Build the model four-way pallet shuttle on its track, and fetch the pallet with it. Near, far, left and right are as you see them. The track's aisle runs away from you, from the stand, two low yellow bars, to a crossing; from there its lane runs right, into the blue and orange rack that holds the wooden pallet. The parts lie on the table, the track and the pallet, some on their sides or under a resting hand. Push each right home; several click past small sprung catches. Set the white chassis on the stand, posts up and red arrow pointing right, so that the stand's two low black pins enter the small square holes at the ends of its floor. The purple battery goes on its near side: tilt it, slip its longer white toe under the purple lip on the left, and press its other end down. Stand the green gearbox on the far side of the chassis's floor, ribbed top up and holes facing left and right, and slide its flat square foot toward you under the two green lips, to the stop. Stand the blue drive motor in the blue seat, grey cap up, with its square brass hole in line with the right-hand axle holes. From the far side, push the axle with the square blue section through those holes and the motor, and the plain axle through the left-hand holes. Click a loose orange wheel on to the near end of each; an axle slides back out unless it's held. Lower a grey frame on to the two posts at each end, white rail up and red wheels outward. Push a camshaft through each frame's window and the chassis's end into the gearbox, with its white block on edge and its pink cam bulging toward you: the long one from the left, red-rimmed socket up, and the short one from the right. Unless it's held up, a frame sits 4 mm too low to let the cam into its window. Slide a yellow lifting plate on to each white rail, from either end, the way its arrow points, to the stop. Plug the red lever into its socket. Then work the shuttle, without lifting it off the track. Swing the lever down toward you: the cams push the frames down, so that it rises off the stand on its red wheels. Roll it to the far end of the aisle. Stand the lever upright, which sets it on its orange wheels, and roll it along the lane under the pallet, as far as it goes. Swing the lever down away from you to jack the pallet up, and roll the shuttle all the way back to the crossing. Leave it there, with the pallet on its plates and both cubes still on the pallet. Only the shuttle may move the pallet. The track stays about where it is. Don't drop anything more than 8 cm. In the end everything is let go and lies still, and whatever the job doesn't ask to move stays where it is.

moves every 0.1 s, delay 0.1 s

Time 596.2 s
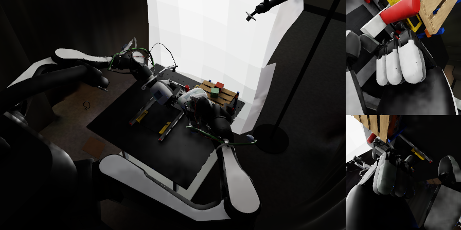C550 R518697402467594491527500404052 L506719464533581548539534415000

L507499497
L508499496
L508500496
L507500497
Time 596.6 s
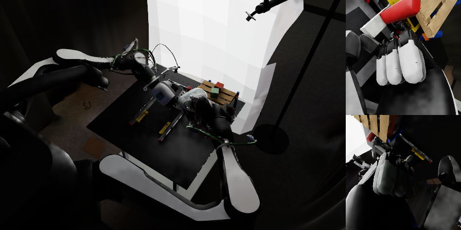C550 R518697402467594491527500404052 L508719463533581548539534415000

L507499497
L507499497
L508499496
L509500495
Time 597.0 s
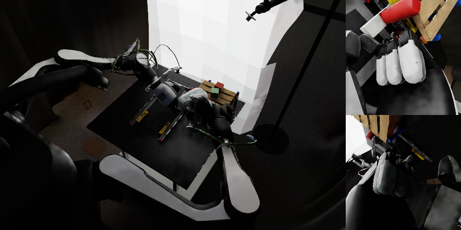C550 R518697402467594491527500404052 L510719463532582548540535415000

L510500493
L500500500500500500500
L500500500
hold
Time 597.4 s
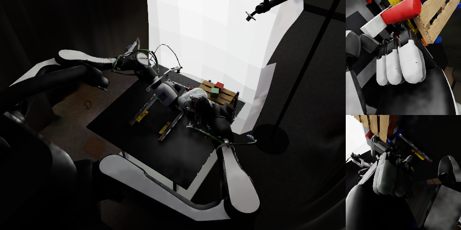C550 R518697402467594491527500404052 L510719463532581549540535415000

hold
L495497502
L488494505
L490485504495497494500
L493477504491493488500
L495476502488492486500
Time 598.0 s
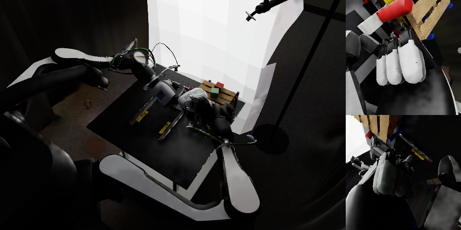C550 R518697402467594491527500404052 L509713462538581544545525414000

L495478501487492487500
L495484501487491488500
L496485501487490489500
L496489500486490490500
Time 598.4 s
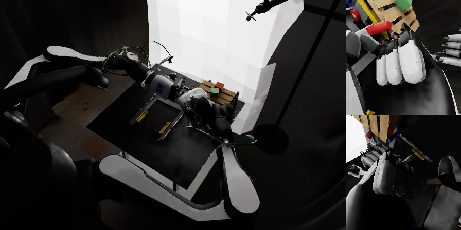C550 R518697402467594491527500404052 L509705461549581533556500417000

L496490499485490490500
L496493499485490491500
L497495498485490492500
L497496498484490492500
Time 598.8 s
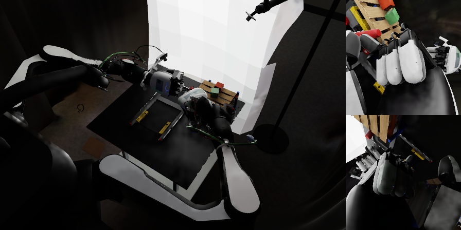C550 R518697402467594491527500404052 L509701459557579523565475428000

L498497497484490493500
L498497497484489494500
L498497496484489494500
L498498496483490495500
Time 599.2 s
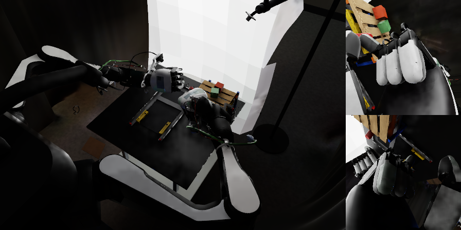C550 R518697402467594491527500404052 L509699458563577514570453446000

L498499496483490496500
L498497497483489496500
L498497496482490496500
L498498495482490497500
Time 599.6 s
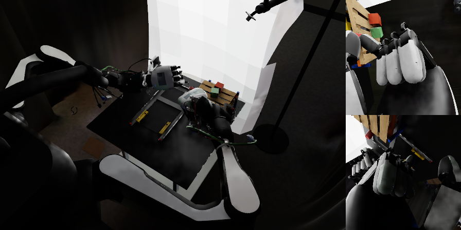C550 R518697402467594491527500404052 L509697456566575505572438470000

L498498496483490497500
L499497495482491498500
L500497495482491498500
L500496496482490499500
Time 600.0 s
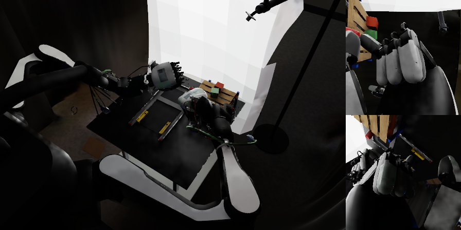C550 R518697402467594491527500404052 L509697455568573496573432496000

L500495495482491499500
L500495494482492499500
L499495495482491499500
L500495495481491500500
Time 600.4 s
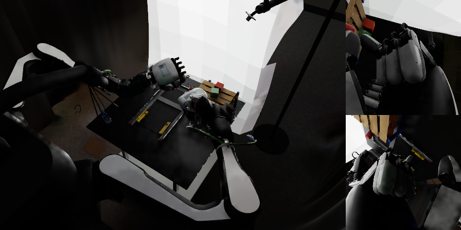C550 R518697402467594491527500404052 L509695453570570488571433523000

L500495494481492500500
L500494494481493501500
L500495495481493501500
L500495496480493501500
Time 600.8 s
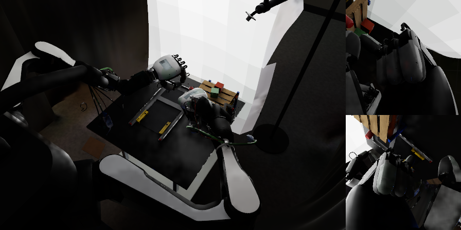C550 R518697402467594491527500404052 L509694451571567478568443547000

L500496496480494501500
L500497495481494501500
L500498496481494502500
L501501495480495502500
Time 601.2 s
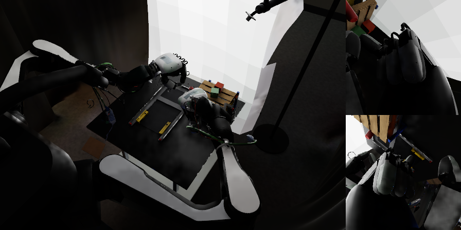C550 R518697402467594491527500404052 L509694449572561467564461566000

L502502495480495502500
L501508497481495503500
L501509499483495503500
L501507500489497502500
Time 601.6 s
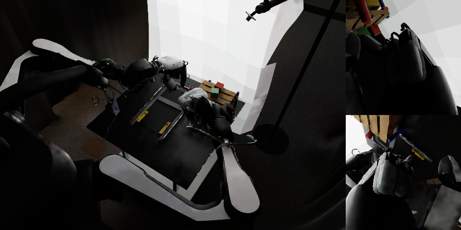C550 R518697402467594491527500404052 L509697447571555457560483578000

L501505500492498501500
L501506501493498502500
L501507501493497502500
L501506501493497501500
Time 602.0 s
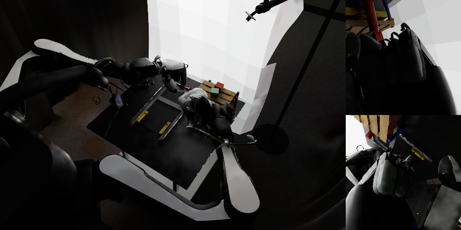C550 R518697402467594491527500404052 L509699446571552453558493581000

L501506501493498501500
L500504502495499501500
L500502503
L500500503
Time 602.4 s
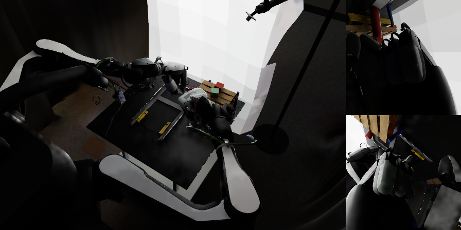C550 R518697402467594491527500404052 L510701445571550451557500582000

L500499502
L500499502
L500499503
L500499503
L499500503
L499500503
L499500503
L500499502
L500499502
L499500502
L499500502
L500500502
L500499502
L500499502
L499500502
L499500503
L499500502
L500500502
L500500502
L499500502
L499499502
L500499502
L500500502
L501502501
L502505500
L503506499
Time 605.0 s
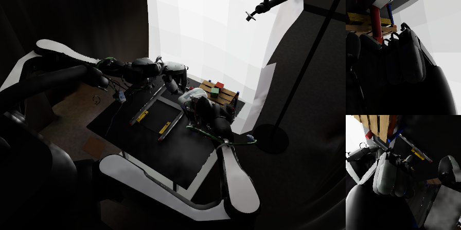C550 R518697402467594491527500404052 L510701445572549450557499582000

L503507498
L503507499
L502505500
L502505501500499500500
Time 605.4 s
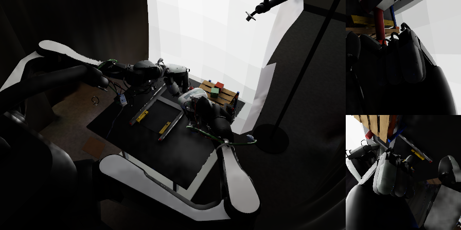C550 R518697402467594491527500404052 L511703444571549450558500582000

L503506501
L504508500
L504508499
L503505500
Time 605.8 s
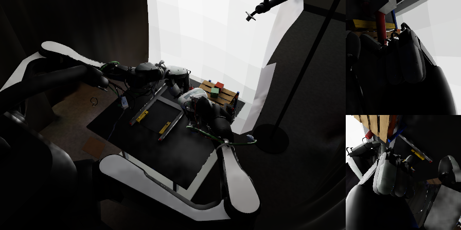C550 R518697402467594491527500404052 L513706443572549450557500582000

L503501503
L503499507
L503499508
L503498507
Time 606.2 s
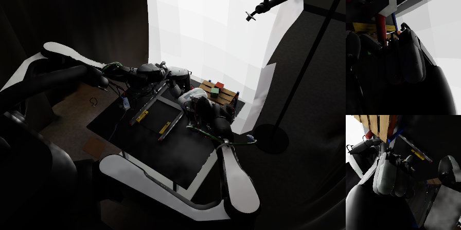C550 R518697402467594491527500404052 L514707445572549451556500583000

L504496507
L503496506
L503496507
L503496507
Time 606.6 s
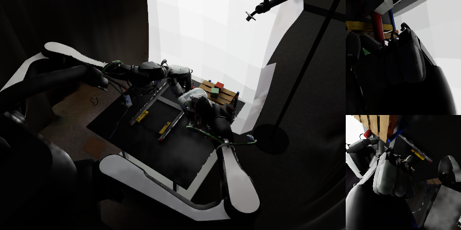C550 R518697402467594491527500404052 L515706446572549451557500582000

L503496507
L504496507
L504496508
L504497507
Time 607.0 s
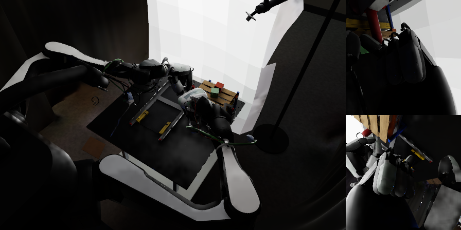C550 R518697402467594491527500404052 L516704448572549451557500582000

L504497508
L504497508
L503498508
L503498508
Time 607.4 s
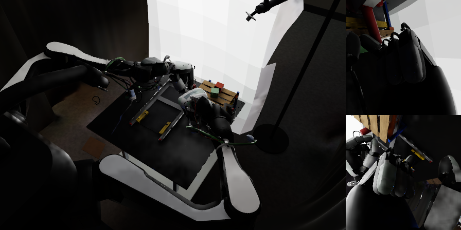C550 R518697402467594491527500404052 L517704450572549451557500582000

L504498509
L504498508
L504499508
L504499508
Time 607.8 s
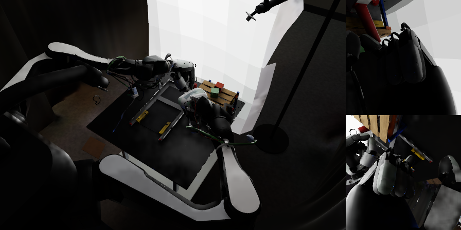C550 R518697402467594491527500404052 L519703453572549451557500582000

L503499508
L504499508
L504499508
L504499508
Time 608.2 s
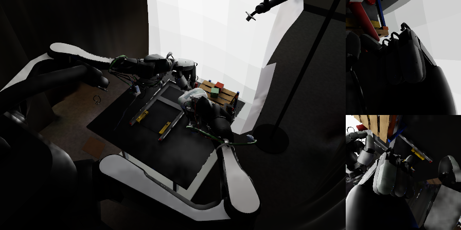C550 R518697402467594491527500404052 L520704455572549451557500582000

L504499508
L504499508
L503499508
L504500507
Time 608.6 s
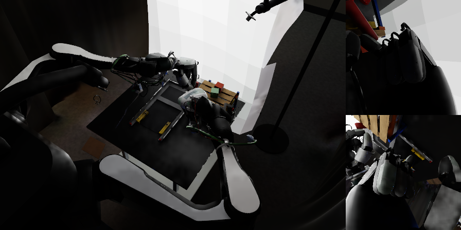C550 R518697402467594491527500404052 L521704457572549451557500582000

L504500508
L504500508
L504501507
L504501508
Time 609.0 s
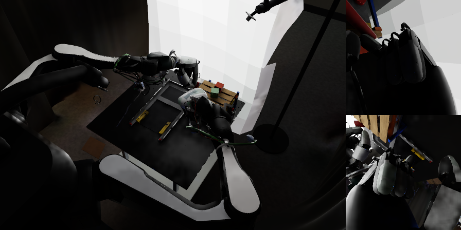C550 R518697402467594491527500404052 L523704459572549451557500582000

L503501507
L503502507
L504503507
L504503506
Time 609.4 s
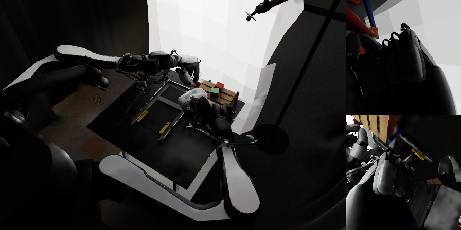C550 R518697402467594491527500404052 L524704462572549451556500583000

L503503506
L503503506
L503504506
L503505505
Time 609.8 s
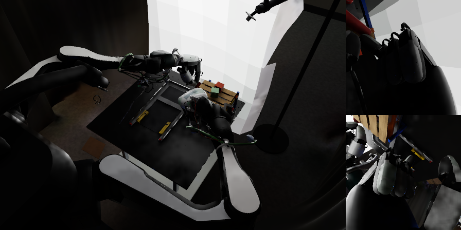C550 R518697402467594491527500404052 L526705463572549451556500583000

L503505506
L503505505
L503505505
L502506505
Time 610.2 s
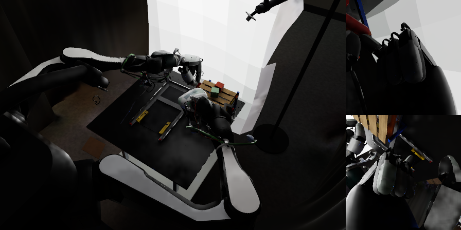C550 R518697402467594491527500404052 L527707465572549451556500583000

L502506504
L502506505
L502507505
L502507504
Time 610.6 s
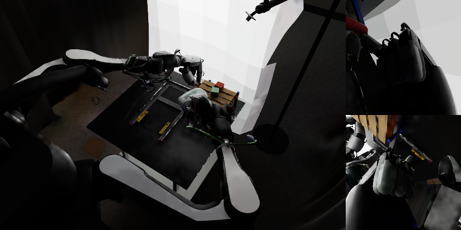C550 R518697402467594491527500404052 L528709467572549451557500582000

L501507504
L501508504
L501507503
L501508503
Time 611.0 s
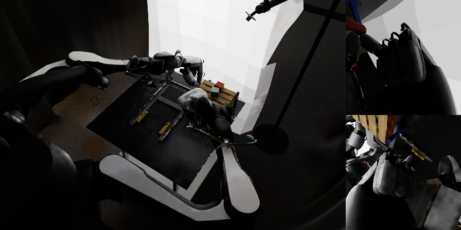C550 R518697402467594491527500404052 L529711468572549451556500583000

L501508503
L500508503
L500508502
L500509502
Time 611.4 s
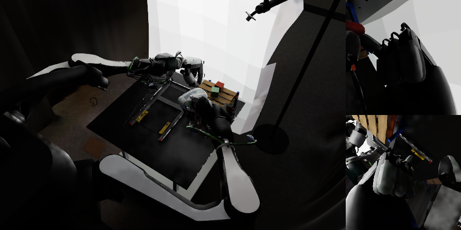C550 R518697402467594491527500404052 L529713469572548451556500583000

L500509502
L500509501
L500509501
L499509500
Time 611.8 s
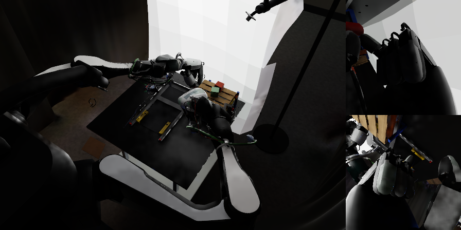C550 R518697402467594491527500404052 L530715469573548451556500583000

L499507500
L499504500
L499503500
L499502499
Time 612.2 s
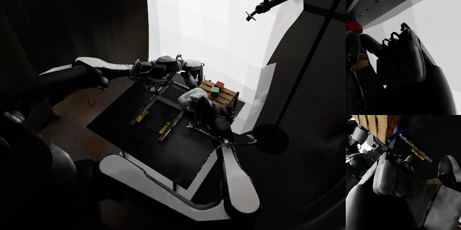C550 R518697402467594491527500404052 L530717469572549451556500583000

L499502499
L499502500
L499502500
L498502501
L498502501
L499502501
L498502501
L499502500
L499502500
L498502501
L499502500
L499502501
L498502501
L499502500
L499502500
L499502501
L499502500
L499502499
L499502499
L498502501
L499502500
L499496501
L499490503
L497485503
L494482506
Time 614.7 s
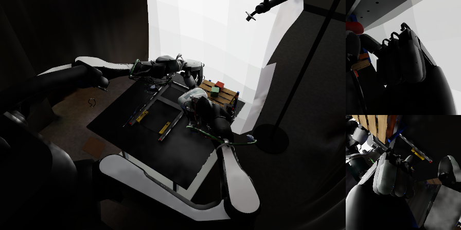C550 R518697402467594491527500404052 L529715469571550450557500582000

L491483509
L489484511
L486487503496503495514
L484489495492508491511
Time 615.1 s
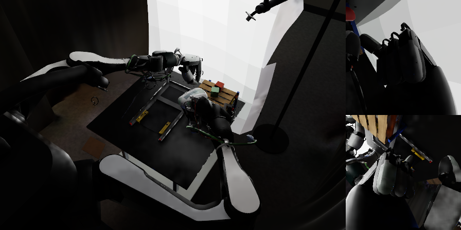C550 R518697402467594491527500404052 L527709470572547449558500581000

L482494494492509493516
L482499496494506494514
L488500500497503497511
L495499502500501499508
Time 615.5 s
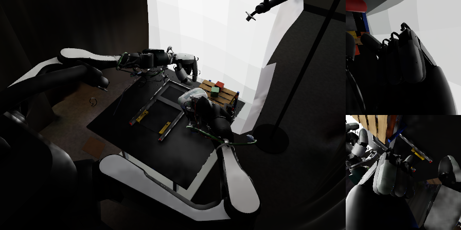C550 R518697402467594491527500404052 L521707468570536439565501576011

L499499501500500500506
L500500499500500500505
hold
hold
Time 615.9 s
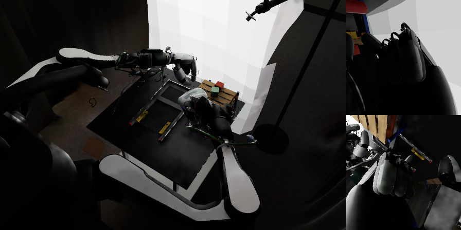C550 R518697402467594491527500404052 L521707468570536439565501576013

hold
hold
L497501499501504501536
L495502498501507502536
L493504499502508504527
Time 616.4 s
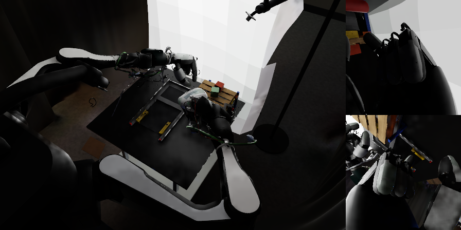C550 R518697402467594491527500404052 L521706465569533435568502573032

L491507502504508508516
L491507503504506509511
L493504501503505509508
L495504499502503510506
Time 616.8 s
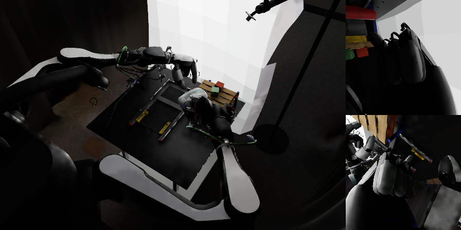C550 R518697402467594491527500404052 L518709465560540431573508568043

L495504499501502511505
L494504500503500511505
L494504499502498511505
L493505499505499512505
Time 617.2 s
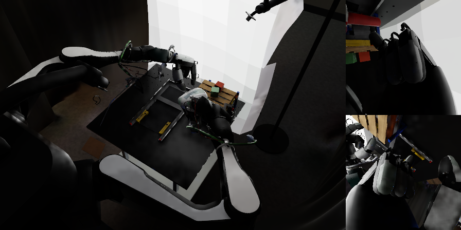C550 R518697402467594491527500404052 L516710465556547431570518569044

L494504498504497512500
L495504497506497511500
L495504496508497510500
L494504496510496508500
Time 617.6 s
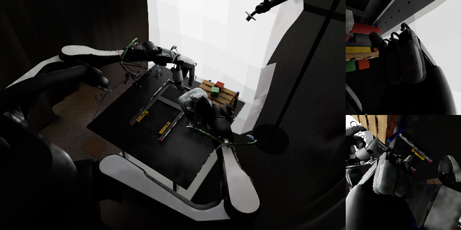C550 R518697402467594491527500404052 L515711464554557438562524575044

L493504496511496506500
L491504498514496504500
L490504499515496502500
L492504500510499502500
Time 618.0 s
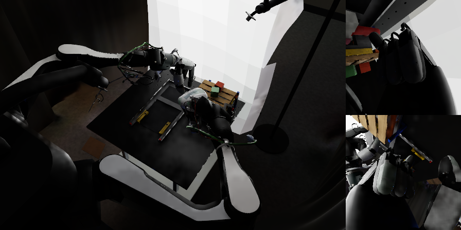C550 R518697402467594491527500404052 L514711462557567452555513583044

L494503501504501503500
L497501502
L498500502
L499500502
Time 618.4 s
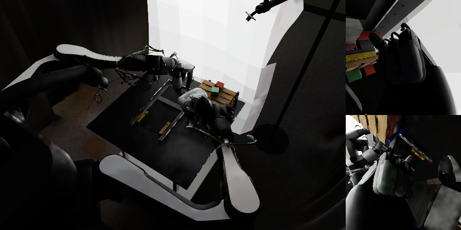C550 R518697402467594491527500404052 L512712461554570453556512582044

L499500503
L499500502
L499500502
L499500502
L499500502
L499500502
L499500502
L499500502
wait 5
L502504498502499498500
L504509497504499496500
L503512495504501497500
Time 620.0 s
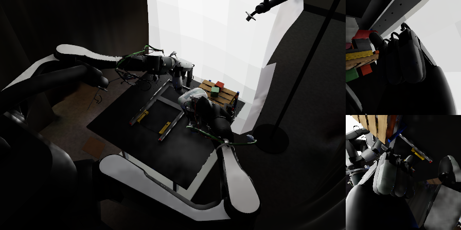C550 R518697402467594491527500404052 L513713463559568457553508584044

L502513493503502499500
L502507495
L503505495
L505506494
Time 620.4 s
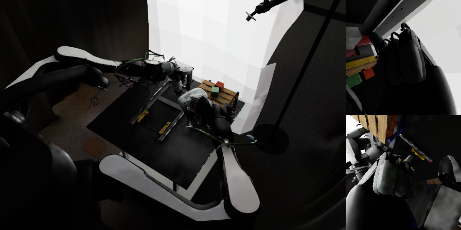C550 R518697402467594491527500404052 L513716462559569458554505584044

L504506494
L504507495
L504506496
L503505497
